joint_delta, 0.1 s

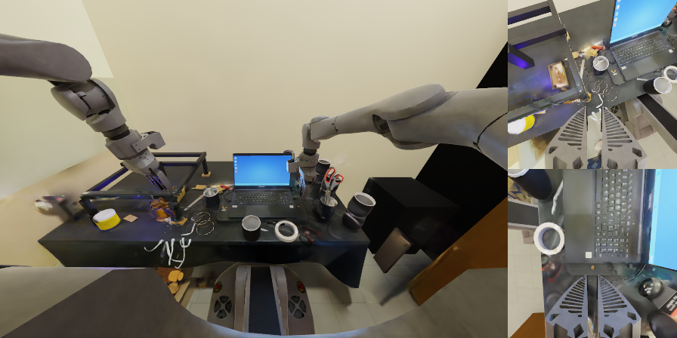R joints 16 -22 -131 -55 39 -22 68, 359 -225 103, -4 -2 -100, 100 0 -4, 21. L joints -75 68 159 -105 -109 69 -1, 218 376 261, 24 -9 -97, -38 -93 0, 33. Base. Camera -236 26 613, 86 0 -51, 0 -100 -1

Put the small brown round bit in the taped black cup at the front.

R487505501510501498492500 L500500500500500500500501 B500500500
